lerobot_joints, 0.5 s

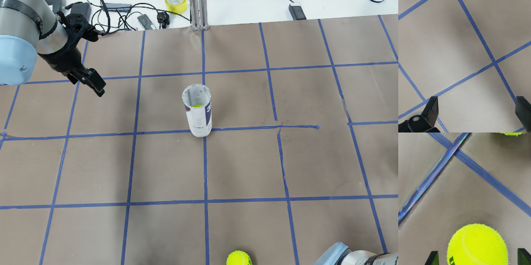R joints 40 -78 126 -140 -90 90, 390 -629 39, -1 0 -100, -65 76 0, 87. L joints -84 -103 -92 -74 90 36, 587 299 233, 0 -1 -100, -49 -87 0, 87. Camera 187 -29 799, 41 5 -91, -2 -100 -6
{"right_j1.pos": 40.0, "right_j2.pos": -77.6, "right_j3.pos": 126.3, "right_j4.pos": -139.5, "right_j5.pos": -89.9, "right_j6.pos": 90.0, "right_grip.pos": 99, "left_j1.pos": -84.0, "left_j2.pos": -103.0, "left_j3.pos": -92.3, "left_j4.pos": -73.5, "left_j5.pos": 90.0, "left_j6.pos": 35.8, "left_grip.pos": 99}

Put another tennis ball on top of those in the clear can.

{"right_j1.pos": 40.0, "right_j2.pos": -76.4, "right_j3.pos": 126.6, "right_j4.pos": -141.1, "right_j5.pos": -89.9, "right_j6.pos": 90.0, "right_grip.pos": 52, "left_j1.pos": -84.0, "left_j2.pos": -103.0, "left_j3.pos": -92.3, "left_j4.pos": -73.5, "left_j5.pos": 90.0, "left_j6.pos": 35.8, "left_grip.pos": 100}
